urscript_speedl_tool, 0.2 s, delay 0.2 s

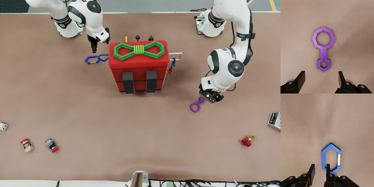R -327 953 653, -25 97 -4, 16 0 -99, 27. L 383 961 324, 0 100 0, -72 0 69, 70. Camera 1039, -2 94 33, 100 2 0

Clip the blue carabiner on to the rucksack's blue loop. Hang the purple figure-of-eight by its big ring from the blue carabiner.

speedl(in_tool([0.000, -0.001, 0.076, 0.00, 0.00, 0.00]), a=5) # right
rq_move(179) # right
speedl(in_tool([0.000, 0.001, 0.108, 0.00, 0.01, 0.00]), a=5) # left
rq_move(58) # left
